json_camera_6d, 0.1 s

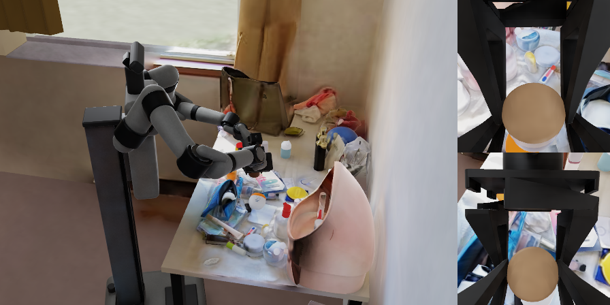R 99 51 1889, -11 18 98, 99 -7 12, 44. L 96 71 1906, 12 85 -52, -99 7 -11, 54. Camera 1287, 0 -83 -56
{"right": {"position": [0.099, 0.051, 1.889], "rotation": [-0.094, -0.980, 0.175, 0.990, -0.073, 0.122], "gripper": 0.044}, "left": {"position": [0.096, 0.071, 1.906], "rotation": [0.057, -0.529, -0.846, -0.992, 0.069, -0.110], "gripper": 0.054}}

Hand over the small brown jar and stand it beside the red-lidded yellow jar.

{"right": {"position": [0.100, 0.051, 1.889], "rotation": [-0.096, -0.981, 0.171, 0.990, -0.076, 0.117], "gripper": 0.033}, "left": {"position": [0.097, 0.073, 1.909], "rotation": [0.060, -0.531, -0.845, -0.991, 0.073, -0.116], "gripper": 0.038}}
